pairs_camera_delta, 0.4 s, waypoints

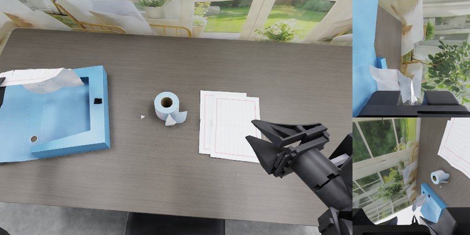R 157 30 456, -40 -63 66, -4 73 68, 43. L -475 -97 619, -10 -73 68, -4 -68 -73, 7. Camera 749, 0 -43 -90

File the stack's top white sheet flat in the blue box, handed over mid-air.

R: rotation rx=-0.1 ry=+0.0 rz=+0.0 grip=+1 | L: position x=+1 y=+54 z=+37 rotation rx=-4.8 ry=+1.5 rz=-1.0 grip=-7
